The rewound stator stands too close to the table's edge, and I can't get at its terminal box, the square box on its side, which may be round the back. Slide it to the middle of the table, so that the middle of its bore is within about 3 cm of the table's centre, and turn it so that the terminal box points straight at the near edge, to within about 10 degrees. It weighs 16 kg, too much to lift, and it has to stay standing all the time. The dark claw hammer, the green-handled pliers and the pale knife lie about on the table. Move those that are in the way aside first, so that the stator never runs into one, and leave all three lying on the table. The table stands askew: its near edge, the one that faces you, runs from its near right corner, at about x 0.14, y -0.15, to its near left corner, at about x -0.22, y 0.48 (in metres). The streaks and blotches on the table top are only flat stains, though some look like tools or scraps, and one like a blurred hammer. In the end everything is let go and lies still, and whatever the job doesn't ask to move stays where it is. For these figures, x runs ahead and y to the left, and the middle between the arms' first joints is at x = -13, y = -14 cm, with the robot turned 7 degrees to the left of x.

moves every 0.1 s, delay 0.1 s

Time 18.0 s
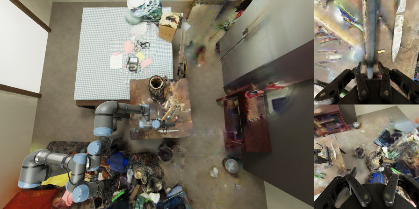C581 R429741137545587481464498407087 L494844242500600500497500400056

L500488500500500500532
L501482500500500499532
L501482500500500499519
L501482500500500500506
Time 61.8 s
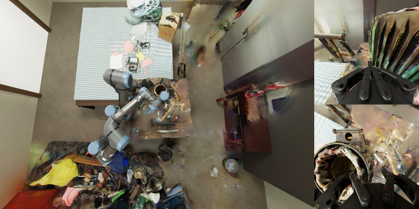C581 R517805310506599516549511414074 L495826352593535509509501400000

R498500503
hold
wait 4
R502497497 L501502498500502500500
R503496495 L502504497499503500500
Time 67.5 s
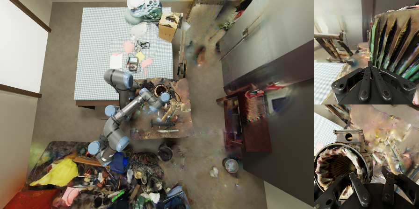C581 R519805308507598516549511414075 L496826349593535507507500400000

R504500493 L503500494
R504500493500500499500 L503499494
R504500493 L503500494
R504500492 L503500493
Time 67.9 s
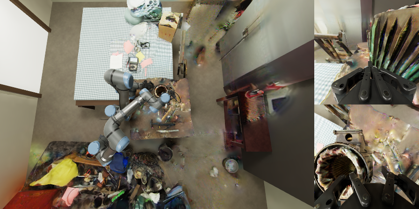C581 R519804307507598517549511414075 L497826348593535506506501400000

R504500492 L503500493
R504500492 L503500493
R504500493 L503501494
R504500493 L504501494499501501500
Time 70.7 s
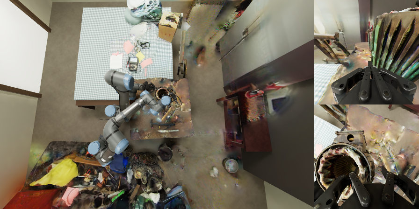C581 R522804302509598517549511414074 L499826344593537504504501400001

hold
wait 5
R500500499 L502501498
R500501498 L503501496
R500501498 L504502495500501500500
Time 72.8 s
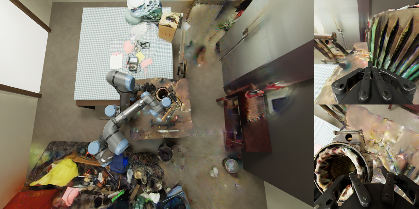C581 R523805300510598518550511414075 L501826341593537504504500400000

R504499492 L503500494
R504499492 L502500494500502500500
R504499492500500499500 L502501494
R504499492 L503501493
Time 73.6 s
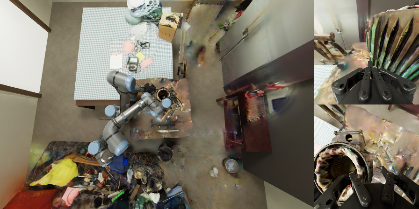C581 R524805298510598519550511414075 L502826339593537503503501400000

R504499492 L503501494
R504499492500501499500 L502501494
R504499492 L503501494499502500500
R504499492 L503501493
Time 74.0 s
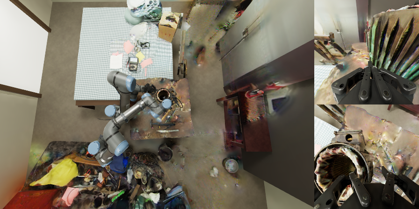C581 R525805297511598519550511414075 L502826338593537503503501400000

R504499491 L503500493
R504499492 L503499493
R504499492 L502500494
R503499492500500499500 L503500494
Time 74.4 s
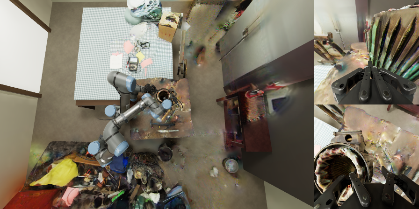C581 R526805296511598519550511414075 L503826336593537501502500400000

R504499492 L503500493
R504499492 L503500493
R504499492 L502500493
R504499493 L502501494500502501500
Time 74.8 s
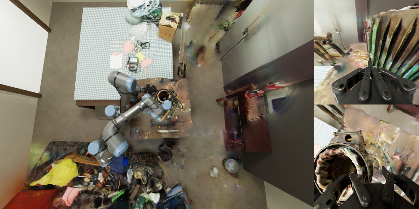C581 R526805295512597519550511414075 L504826335593537502502500400000

R504500492 L502501494
R504500492 L503501494
R504500492 L503500494
R504500492500501499500 L503500493
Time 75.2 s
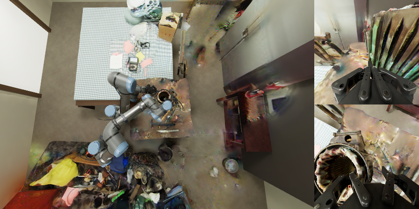C581 R527805294512597520550511414075 L504826334592538501501500400000

R504500492 L502500493
R504500492 L502501493
R504500492 L502501493
R504500492 L503501493
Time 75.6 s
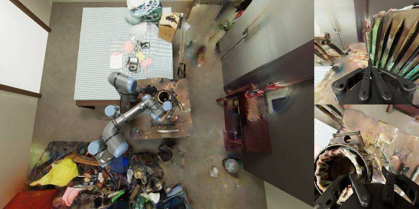C581 R527805293512597520550511414075 L504826333593538501501501400000

R504500492 L503501494
R504500492 L503501493
R503500492500500499500 L503501494
R504500492 L503501493499502500500
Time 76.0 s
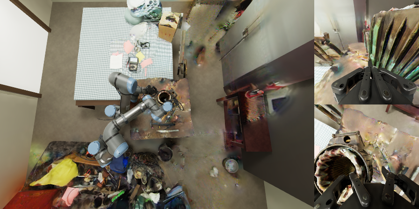C581 R528805292512597520550511414075 L505826332593538501501501400000

R503500492 L502501493
R500500500 L500500500500500500500
R500500500 L500500500
R498500506 L501501498
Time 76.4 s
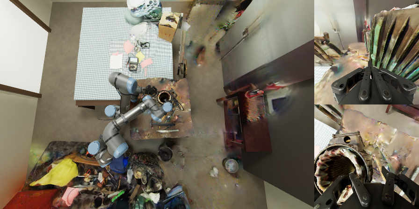C581 R528805292513597520550511414075 L505826332593538501500501400001

R498500505
R498500503
hold
hold
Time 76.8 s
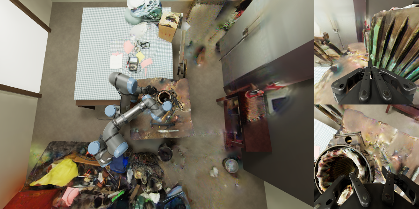C581 R528805293513597520550511414074 L505826332593538501500500400001

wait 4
R500499498 L499500499
R499499497 L499500499500501500500
R499498497 L498499498
R499497498 L498499498
R500497498 L498498498
R499497497 L499499498
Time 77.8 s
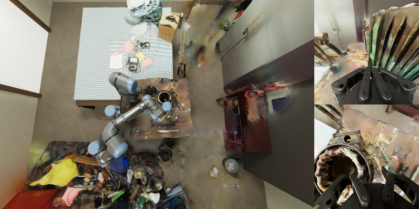C581 R527805292513597520550511414074 L505827332592538500500501400000

R499497497 L499499498499501500500
R499497497 L499499498
R499498498 L498498498
R500498498 L499498497
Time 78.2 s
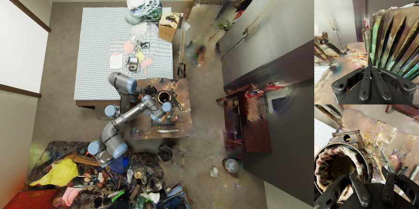C581 R527805291513597520550511414074 L504827331592538499499500400000

R501498497 L500498497
R501498497 L501499497
R502498496 L501499497
R502498495 L501500496
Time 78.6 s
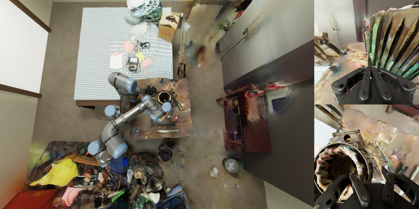C581 R527805291513597520550511414074 L504826331592538499499500400000

R503498495 L500500496
R503498495 L500500497
R502499496 L500500497
R502499496 L500499498
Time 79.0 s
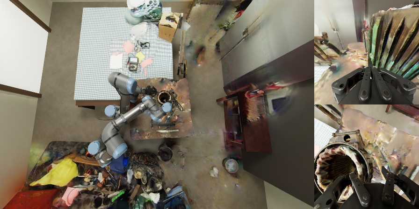C581 R527805291513597520550511414075 L504826331592538499499500400000

R502499496 L500499498
R502499496 L500499498
R502499496
R502499497
R502499497
R502499496
R502499496
R502499496
R502499497
R502499497
R503499495 L501499498
R503499494 L501499497
R504499493 L501499496
R505499493 L501499495
R505499492 L502499495
R505499492499500499500 L502500495
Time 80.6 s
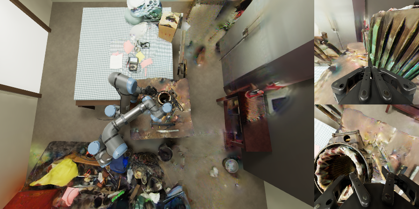C581 R527805290513597520550511414075 L505826330592538499499500400000

R505499493 L502500495
R505500493 L502500495
R505500493500500499500 L502500494
R505500493 L502500495
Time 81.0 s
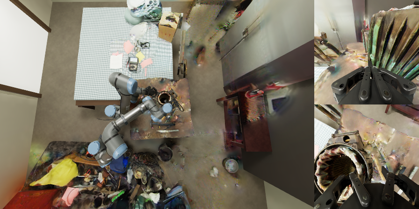C581 R528805289513597520551511415075 L505826329592538499499500400000

R505500493 L501500495
R504500493 L501499495
R504500493500499500500 L502499494
R505500493 L502500494500500501500
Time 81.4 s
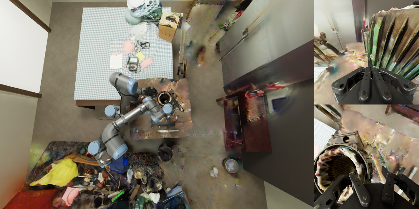C581 R529805288514597521551511415075 L505826328592538499499500400000

R505500493 L502499494
R500500500 L500500500
R500500500
R496500504
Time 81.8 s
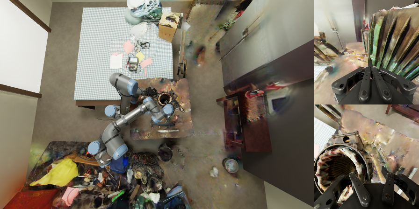C581 R529805287514597521552511415075 L506827327592539500499500400000

R497499504
R497499504
R500498501
hold
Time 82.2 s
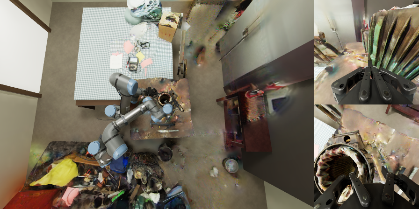C581 R529805288514597521552511415074 L506826327592539499499500400000

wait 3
R502498499 L500500500500499500500
R503498498
R504498496 L501501499
R503501495 L501502497
R503502495 L501501497
R502503496 L501500497
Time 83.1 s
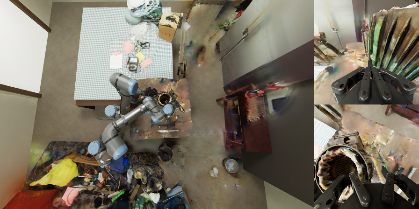C581 R530804287514597521552511415074 L506827327592539500500500400000

R503503495499500499500 L501499496
R504503494 L502499495
R505503493 L502499494
R504503493500499500500 L502499494
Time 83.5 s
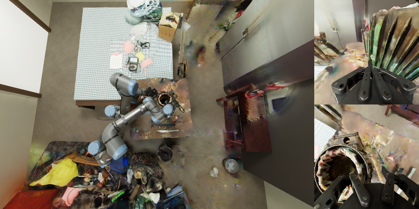C581 R530804287515597521552510415075 L506827327592539501501500400000

R504503493 L502499494
R504503493 L502500494
R505503493 L502500494
R505503493 L502500493500500500500
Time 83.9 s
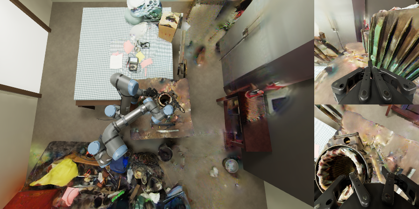C581 R531804286515596522553511416075 L507826326592539501501500400000

R505503493 L502500494
R504503493 L502500494
R504503493499500500500 L502500494
R505503493 L503500494
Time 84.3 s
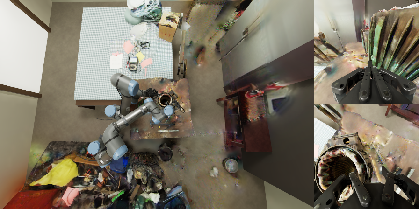C581 R531803285515596522553511416075 L507826325592539501501501400000

R505503493500499499500 L503500494
R505504493 L502500493
R504504493 L502500494
R504503492 L502500494500500500500
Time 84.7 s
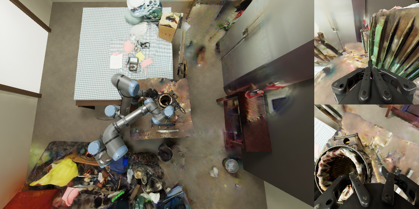C581 R532803285515596523555511417075 L508826324592539501501501400000

R504503492 L502500494
R504503493 L502500493
R505504493 L502500493
R505504493499499500500 L502500493
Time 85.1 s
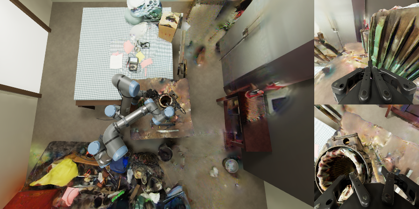C581 R533803283515596523555511417075 L508826323592540502502501400000

R504504493 L502500494499500500500
R504504493 L502500494
R504504493 L502500494
R505504493 L502500494
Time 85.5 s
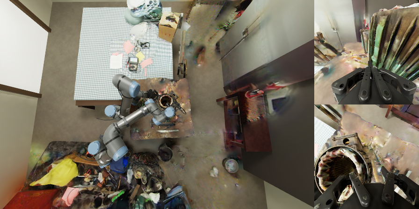C581 R534803283515596523556511418075 L509826322592540502502501400000

R505504493 L503500494
R505504493500500500500 L503500494
R504504493 L503499494
R500500500 L500500500
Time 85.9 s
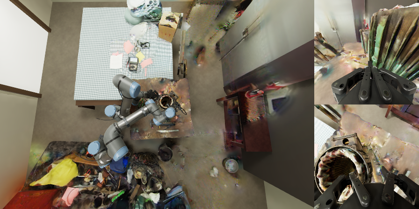C581 R535803282515596523556511418075 L509827321592540502502501400000

L500500500
R496500504 L495500507
R497500504 L498499505
R498500503 L497500505
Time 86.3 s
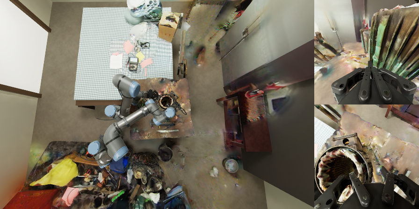C581 R534803282515596523556511418074 L508827322592540501501500400001

hold
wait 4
R499502498 L500499497
R498503497 L499499495
R497504495 L499499492
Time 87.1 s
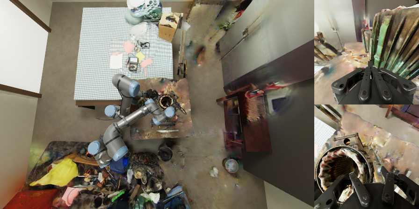C581 R534804283515596523556511418074 L508827322592540502502500400001

R498502495 L499499493
R499501495 L500499494
R501500495 L500500496
R502500494 L501500497
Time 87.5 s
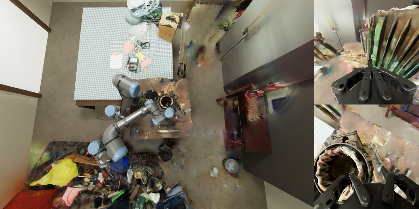C581 R533805281515596523556511418074 L508826320592540502502500400001

R503500493 L501500497
R503500491 L501500497
R504500490 L502500496
R500500500 L500500500
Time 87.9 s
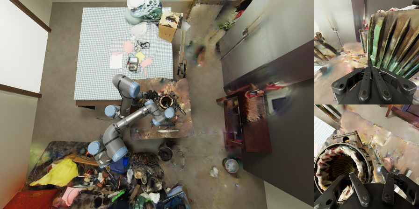C581 R533805281515596523556511418075 L508826319592540502502500400000

R500500500
R497499504
R496499503
R497500503
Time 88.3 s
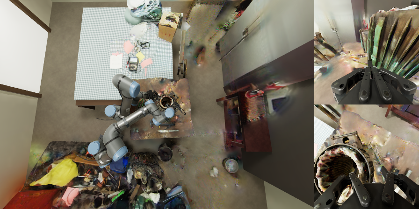C581 R533805282515596523556511418074 L508826319592540502502500400000

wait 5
R501499497 L501500500
R502498494 L501501500
R503498493 L501501499
R502499494 L501501498
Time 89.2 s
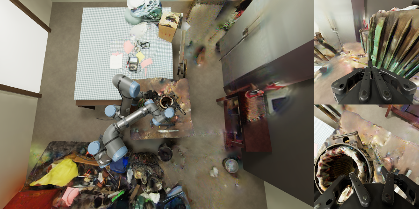C581 R533805281515596523556511418074 L508826319592540502502500400000

R502500495 L501501497
R503500494 L501501497
R504500493 L501500497
R504500492 L502500496
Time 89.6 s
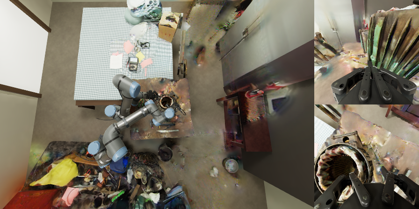C581 R533804281515596523556511418075 L508826319592540502502501400000

R505501491 L503500495
R505501491500501499500 L503500495
R500500500500500500500 L500500500
R500500500 L500500500
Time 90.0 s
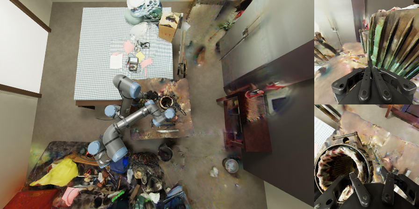C581 R534804280516596524556511418075 L509826318592540502502500400000

R496500505 L497500504
R497501505 L498500504
R497503504 L498500503
hold
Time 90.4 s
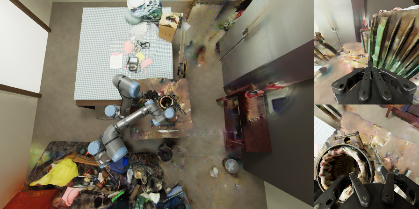C581 R533804281515596523556511418074 L508826319592540502502500400000

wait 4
R502502497499501499500 L501501499
R503504494 L503501497
R504503493 L503501496
R503500494 L502501496
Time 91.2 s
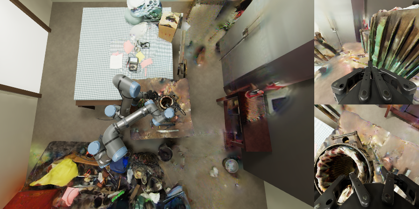C581 R534805280516596522556510417074 L508826319592540502502500400000

R503499495 L500501498
R503500494 L500500498
R504500493 L501500497
R505500492 L502500496
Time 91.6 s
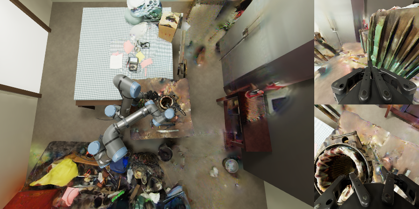C581 R534805280516596523556510418075 L509827318592540502502500400000

R505500491 L502500495500501501500
R500500500500500500500 L500500500500500500500
hold
R496501505 L497500505
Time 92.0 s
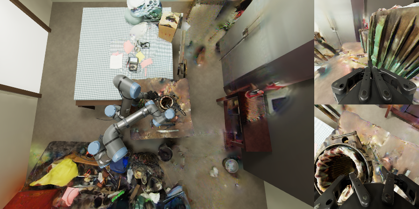C581 R534805280516596523556510418075 L509827318592540502502501400000

R497501504 L497500504
R498500503 L498501503
R500497500
R500497500
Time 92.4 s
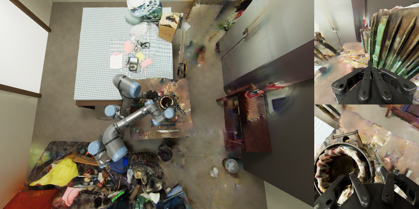C581 R533806281516596523556510418074 L508827319592540502502500400000

R500498500
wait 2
R502498497 L501499498
R505496495500501500500 L502498496500502501500
R505497493 L502498496
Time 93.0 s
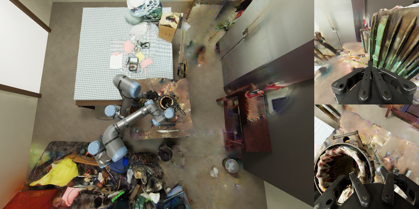C581 R534805280516596523556510418074 L508827319592540502502500400000

R504499494 L502499497
R502503495 L501500498
R502503495 L501500498
R503503493 L501499497
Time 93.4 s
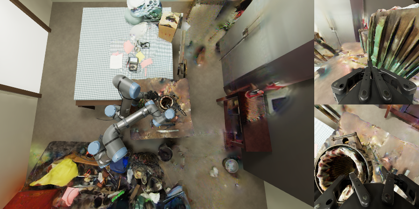C581 R534804280516596523556511418075 L509826318591541501501501400000

R504503492 L502499496
R505503491 L502499495
R505503491 L502499495
R500500500500500500500 L500500500
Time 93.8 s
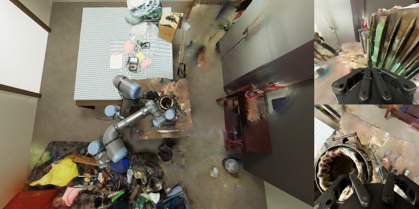C581 R535804279516596524556511418075 L509826317591541501501501400000

R500500500
R497500503 L497500505
R498500502 L497500504
R498500502 L497500503
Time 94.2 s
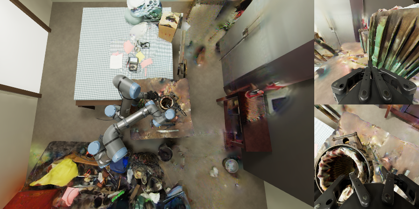C581 R534804280516596524556511418074 L509827318591541501500500400000

hold
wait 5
R502501498 L502499499
R504503496499501499500 L504499498
R504503495 L504499497
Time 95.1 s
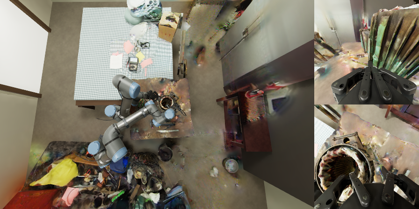C581 R534804280516596524556511418074 L509826318591541501500500400000

R503503495 L502500497
R502502496 L501500497
R502502495 L501500497
R503502494 L501501497
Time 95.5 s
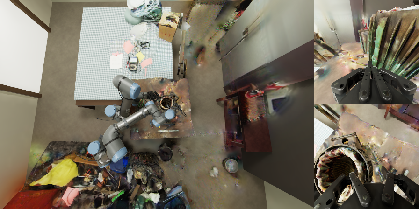C581 R535804279517596523556510418074 L509826317591540501501501400000

R504502493 L502501496
R505502492 L502500495
R505502491 L503500495
R500500500500500500500 L500500500
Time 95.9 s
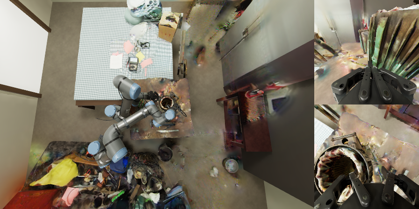C581 R535804278517596523556510418075 L510826317591541501501501400000

R500500500
R496500505
R497501505
R497500504
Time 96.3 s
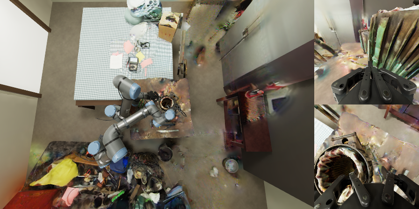C581 R535804279517596523556510418074 L510826317591541501500501400000

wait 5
R502501498 L500501499
R503501497 L500502499
R504501495 L501502498
R503502495 L501501498
